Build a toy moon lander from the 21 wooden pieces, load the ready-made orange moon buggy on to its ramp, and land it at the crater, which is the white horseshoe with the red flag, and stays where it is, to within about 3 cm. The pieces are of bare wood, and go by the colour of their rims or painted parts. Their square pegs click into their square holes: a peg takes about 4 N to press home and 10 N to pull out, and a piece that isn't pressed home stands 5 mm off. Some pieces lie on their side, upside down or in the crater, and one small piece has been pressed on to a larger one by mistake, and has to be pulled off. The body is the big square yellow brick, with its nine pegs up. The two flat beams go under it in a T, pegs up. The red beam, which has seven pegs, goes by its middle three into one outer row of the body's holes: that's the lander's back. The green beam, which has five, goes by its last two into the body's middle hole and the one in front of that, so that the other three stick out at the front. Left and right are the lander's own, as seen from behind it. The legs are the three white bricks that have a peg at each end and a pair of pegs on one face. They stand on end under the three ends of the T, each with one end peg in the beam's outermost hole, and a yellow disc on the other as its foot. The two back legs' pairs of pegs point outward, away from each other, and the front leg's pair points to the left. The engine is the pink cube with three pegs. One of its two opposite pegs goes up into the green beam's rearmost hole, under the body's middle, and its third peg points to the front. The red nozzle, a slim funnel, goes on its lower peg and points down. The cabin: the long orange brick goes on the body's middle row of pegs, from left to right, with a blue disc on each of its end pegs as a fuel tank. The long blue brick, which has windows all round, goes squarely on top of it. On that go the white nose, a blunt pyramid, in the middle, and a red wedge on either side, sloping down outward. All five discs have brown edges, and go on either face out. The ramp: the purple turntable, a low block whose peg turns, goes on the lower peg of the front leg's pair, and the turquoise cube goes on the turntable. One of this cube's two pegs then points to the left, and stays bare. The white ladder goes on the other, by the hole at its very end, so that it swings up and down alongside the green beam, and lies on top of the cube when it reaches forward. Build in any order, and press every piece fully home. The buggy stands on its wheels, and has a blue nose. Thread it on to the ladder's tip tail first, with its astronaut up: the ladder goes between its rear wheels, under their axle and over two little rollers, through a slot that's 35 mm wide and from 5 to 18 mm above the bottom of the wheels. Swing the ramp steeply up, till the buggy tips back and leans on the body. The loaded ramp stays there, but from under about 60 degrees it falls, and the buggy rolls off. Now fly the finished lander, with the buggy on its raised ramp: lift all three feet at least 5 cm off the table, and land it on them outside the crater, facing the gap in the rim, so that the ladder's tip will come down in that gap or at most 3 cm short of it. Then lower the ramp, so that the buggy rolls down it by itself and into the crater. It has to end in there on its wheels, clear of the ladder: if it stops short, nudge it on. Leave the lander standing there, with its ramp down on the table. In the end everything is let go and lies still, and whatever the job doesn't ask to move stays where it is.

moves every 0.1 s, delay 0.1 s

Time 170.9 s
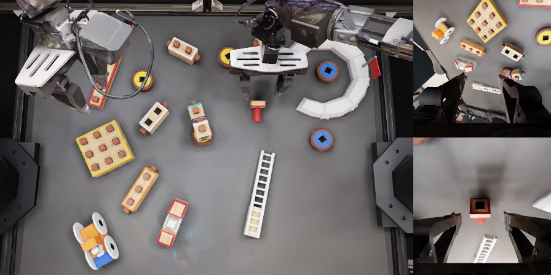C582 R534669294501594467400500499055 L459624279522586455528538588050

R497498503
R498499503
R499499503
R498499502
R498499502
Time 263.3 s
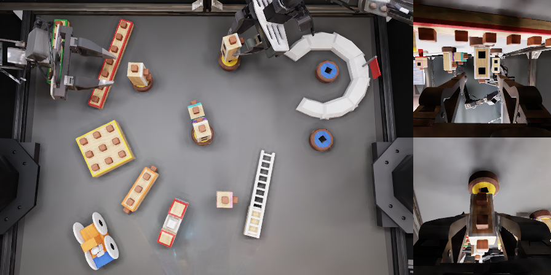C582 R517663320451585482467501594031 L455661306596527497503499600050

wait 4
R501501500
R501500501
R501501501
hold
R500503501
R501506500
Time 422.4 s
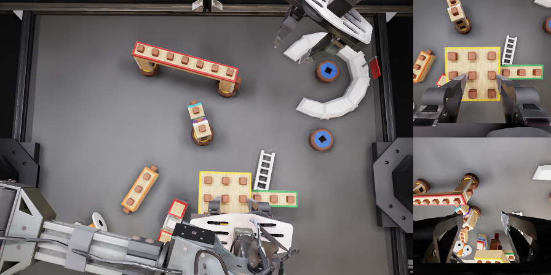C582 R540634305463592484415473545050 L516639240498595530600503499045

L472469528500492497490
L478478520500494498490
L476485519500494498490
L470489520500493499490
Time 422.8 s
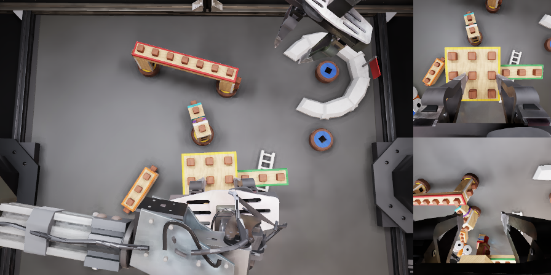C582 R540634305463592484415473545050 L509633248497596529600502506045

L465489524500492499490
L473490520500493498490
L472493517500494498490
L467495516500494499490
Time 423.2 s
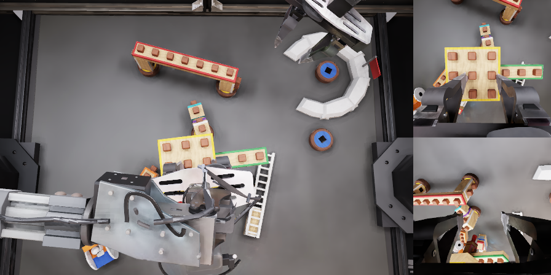C582 R540634305463592484415473545050 L499631255495596529599501514045

L463495519500493499490
L461499520500492499490
L461503519500492499490
L470504513500495500490
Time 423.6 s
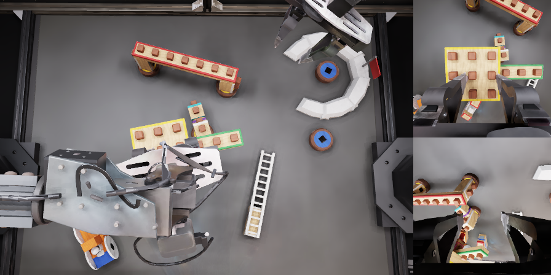C582 R540634305463592484415473545050 L486630261493596528597500522045

L475508509500496500490
L477511507500496500490
L480511506500496500490
L486511505
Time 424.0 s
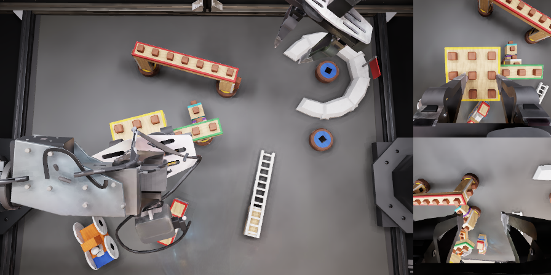C582 R540634305463592484415473545050 L478633264492596528596500527045

L489513503
L491512502
L493509502
L496507501
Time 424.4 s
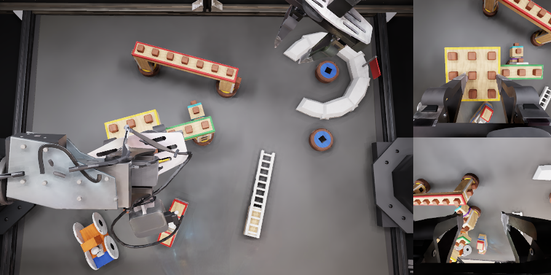C582 R540634305463592484415473545050 L477637265492596528596500527045

L496508501
L497509500
L497508500
L497508500
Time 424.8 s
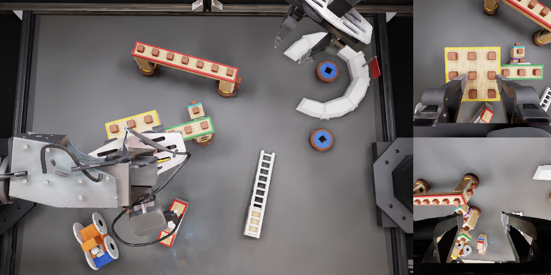C582 R540634305463592484415473545050 L477639265493596528596499527045

L496509500
L496507500
L497505500
L497504501
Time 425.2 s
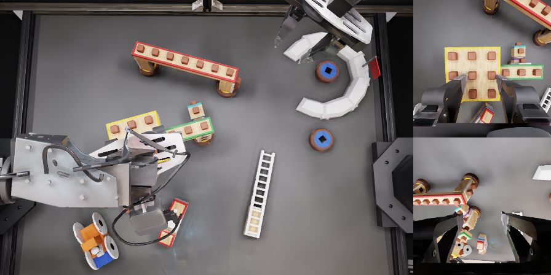C582 R540634305463592484415473545050 L476640265493596528596499527045

L497504501
L497504500
L498503500
L498502500
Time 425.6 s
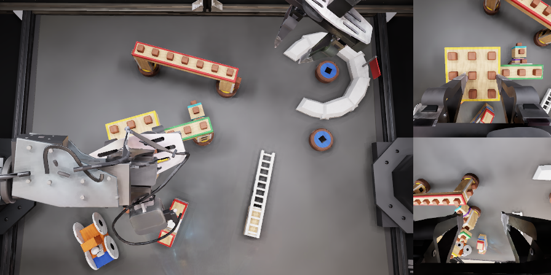C582 R540634305463592484415473545050 L476640265492596528596500528045

hold
hold
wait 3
L500501499500499500490
hold
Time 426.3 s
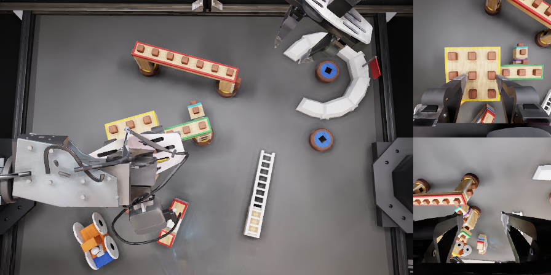C582 R540634305463592484415473545050 L476640265492596528596500528045

hold
L499504499
L500507499500500502490
L500508499
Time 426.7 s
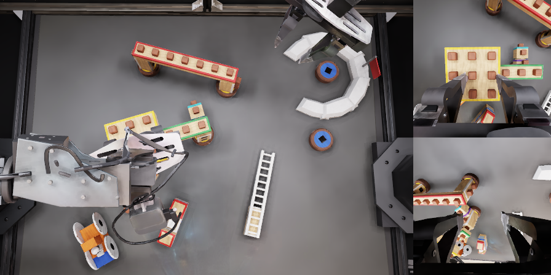C582 R540634305463592484415473545050 L475641265491596528596500529045

L500508499500500503490
L501505499
L501505499
L501505498
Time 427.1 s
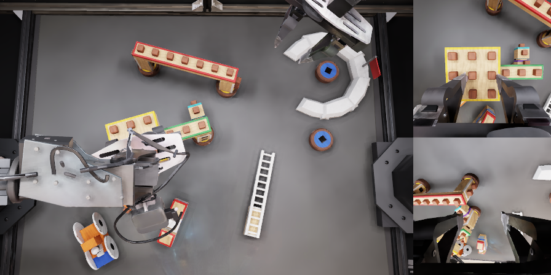C582 R540634305463592484415473545050 L476642265491595529596501529045

L501504499
L500505498
L500505498
L501503499
L500503499
L500502499
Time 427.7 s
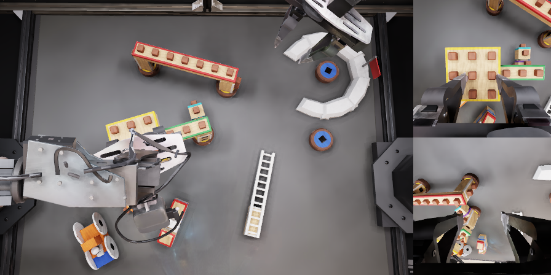C582 R540634305463592484415473545050 L476643265489595529596502529046

L500502499
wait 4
L500496499500500498490
L500492500500500497490
L501492498
L500492497
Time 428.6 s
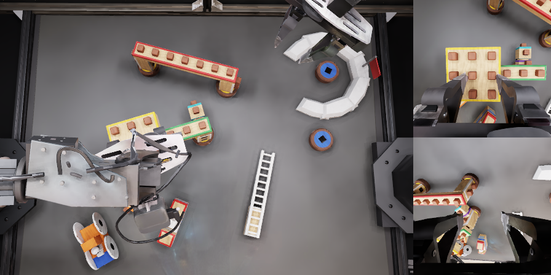C582 R540634305463592484415473545050 L476643265489595528596502529046

L500492498
L500492498
L500493499
L500493499
L500495499500501499490
L500496500
L500499500
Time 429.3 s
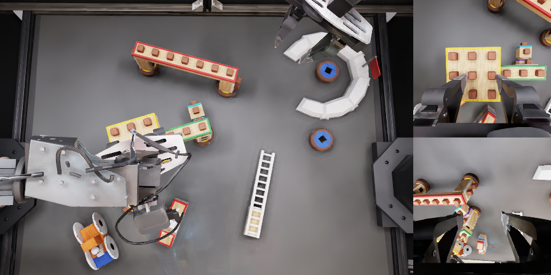C582 R540634305463592484415473545050 L475643265489596527596503529046

L500500500501500500490
hold
hold
hold
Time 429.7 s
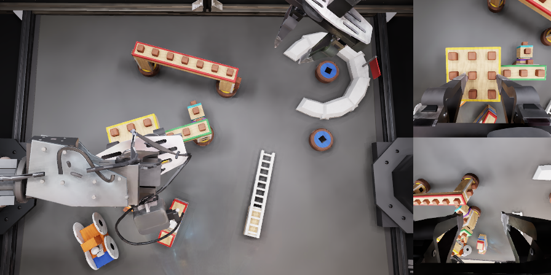C582 R540634305463592484415473545050 L475643264489596527596503529046

hold
hold
hold
hold
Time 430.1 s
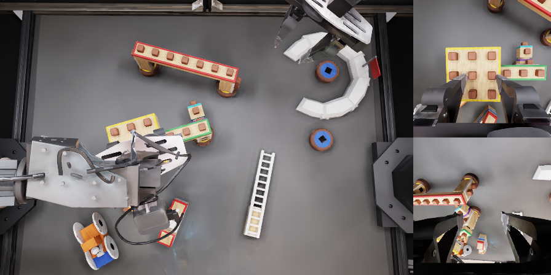C582 R540634305463592484415473545050 L475643264489595528596503529046

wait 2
L500502501
L499506501499500501490
L498508501
L498510501498499502490
L498508501
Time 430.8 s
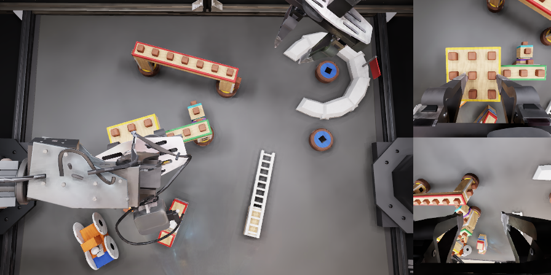C582 R540634305463592484415473545050 L476644264489595528596503528046

L498506501
L498505500
L497506501
L498505501
L498505501
L498505500
L498503500
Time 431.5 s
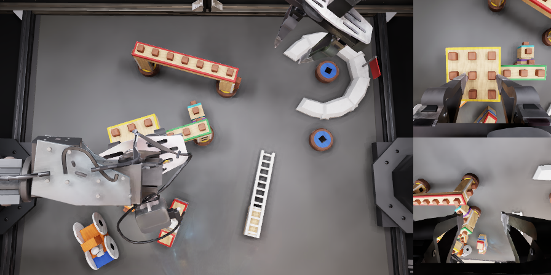C582 R540634305463592484415473545050 L475645265488596527595504529046

L498502500
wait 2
L500491501
L502482501500500499490
L494470499
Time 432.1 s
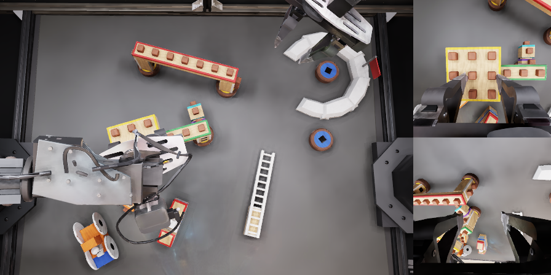C582 R540634305463592484415473545050 L474645264486596526596506528046

L488458498501499497490
L468457495501495494490
L452464491502491492490
L460478492501480489490
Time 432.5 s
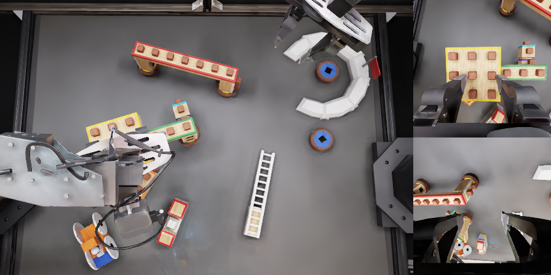C582 R540634305463592484415473545050 L464635262485596525594506534046

L476488497501472488490
L496493502500466487490
L505494506500464487490
L510494508500463487490
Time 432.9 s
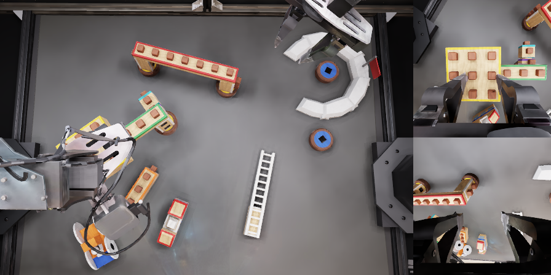C582 R540634305463592484415473545050 L457634261487597519570495571046

L513495508500463487490
L516494507500464487490
L517493508500463488490
L518493509499463488490
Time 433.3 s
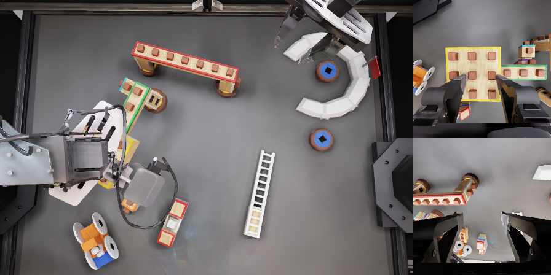C582 R540634305463592484415473545050 L459635262490598514536490593046

L518493509499463488490
L519493510499463488490
L519492510499463489490
L519492511499463489490
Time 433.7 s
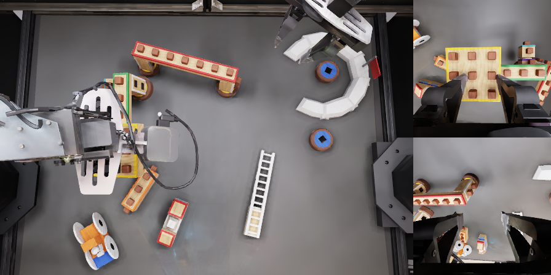C582 R540634305463592484415473545050 L463636264494599509490490599046

L519492512499463490490
L520491513499463490490
L520491513498463490490
L520490513498463490490
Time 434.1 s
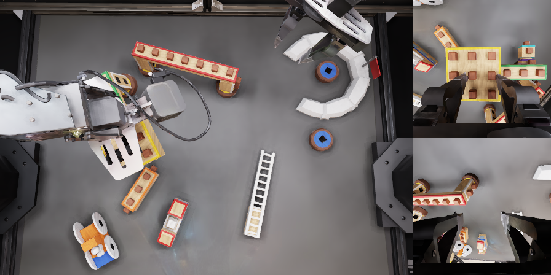C582 R540634305463592484415473545050 L467636267498600504445495584046

L520490513498463491490
L519490516498462491490
L520490516498463491490
L520490518497463491490
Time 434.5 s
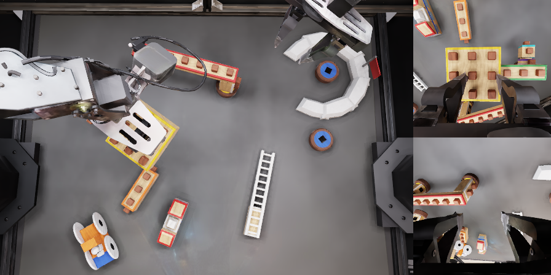C582 R540634305463592484415473545050 L472636270503600501413502550046

L520489518497463492490
L520489519496463492490
L519488519496463492490
L519488520496463492490
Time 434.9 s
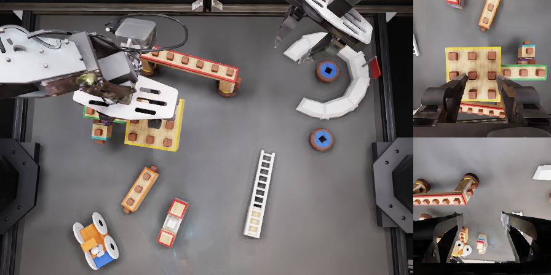C582 R540634305463592484415473545050 L477636275508600497400509505046

L519488522496463492490
L518488523496463493490
L517487523495463493490
L517486524495463492490
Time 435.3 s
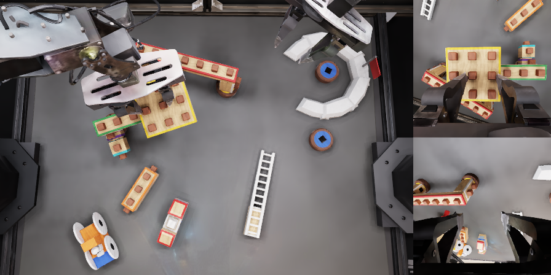C582 R540634305463592484415473545050 L481635280514599496410511459046

L516487525494463492490
L515487525494464493490
L514487525494465494490
L513486523495469494490
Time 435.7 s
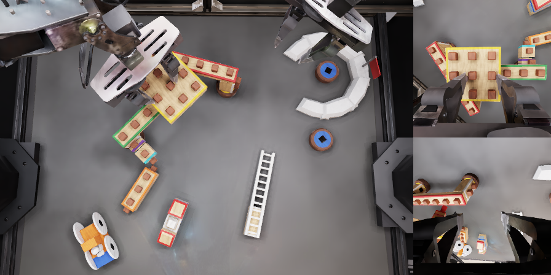C582 R540634305463592484415473545050 L485635289521598495441508420046

L512488522496473494490
L511490519497477494490
L510494518497479494490
L509500515498484495490
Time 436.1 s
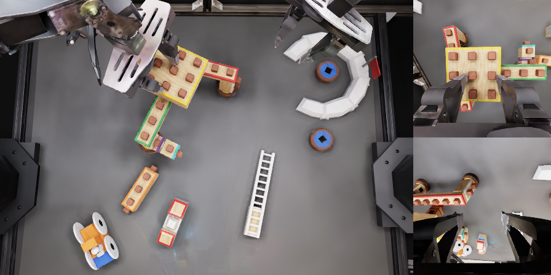C582 R540634305463592484415473545050 L487635293525597495464505407046

L507507512499489496490
L505509507500493497490
L503509505501496498490
L502505503501497498490
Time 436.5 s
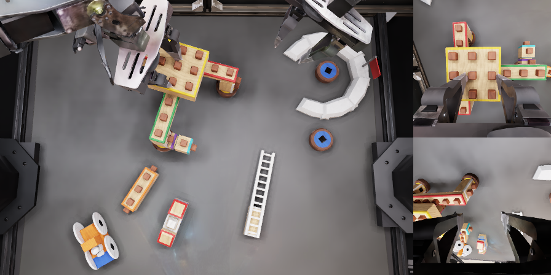C582 R540634305463592484415473545050 L489640296527596496472504404046

L502503503
L502498502
L502496502
L501495503
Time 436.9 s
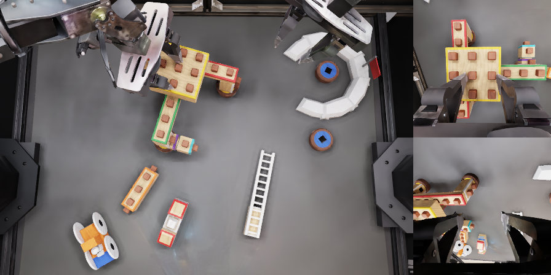C582 R540634305463592484415473545050 L489642296528596496473504404046

L501495502
L501495502
L501495502
L501495502
L500495501
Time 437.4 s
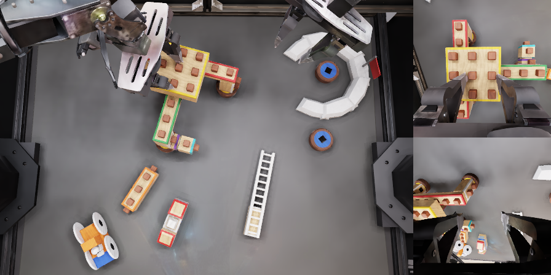C582 R540634305463592484415473545050 L489642296528596497474504404046

L501495501
L501495502
L501495501
L501496501
